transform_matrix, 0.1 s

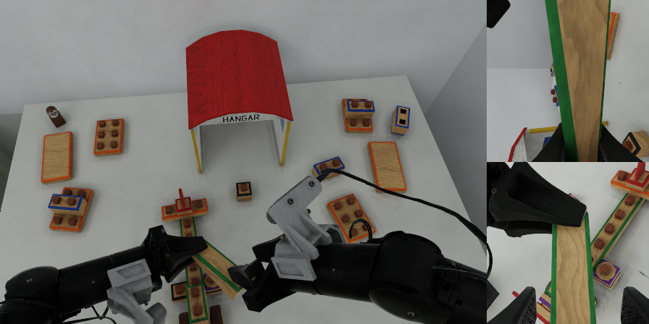R 172 10 253, 31 62 -71, 60 -71 -36, 50. L 223 88 200, 32 -88 -34, -26 27 -93, 15. Camera 31 36 772, 50 -6 -86, -11 -99 0
right matrix: 0.737 0.599 0.314 0.172 0.314 -0.715 0.625 0.010 0.599 -0.362 -0.715 0.253; gripper: 0.050
left matrix: -0.911 -0.257 0.323 0.223 -0.388 0.266 -0.882 0.088 0.141 -0.929 -0.342 0.200; gripper: 0.015

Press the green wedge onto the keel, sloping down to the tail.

right matrix: 0.737 0.598 0.314 0.172 0.314 -0.714 0.625 0.010 0.598 -0.363 -0.715 0.253; gripper: 0.049
left matrix: -0.897 -0.310 0.315 0.223 -0.388 0.208 -0.898 0.083 0.213 -0.928 -0.306 0.199; gripper: 0.000
